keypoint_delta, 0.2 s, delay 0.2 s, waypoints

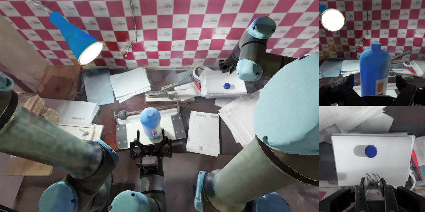R 331 647 511, 3 97 23, -100 3 1, 35. L -49 578 172, -6 26 96, 100 0 6, 88. Camera 748, -3 90 44, 100 3 0

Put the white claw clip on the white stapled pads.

R502522501465501498535499498 L500501500498500501498499500
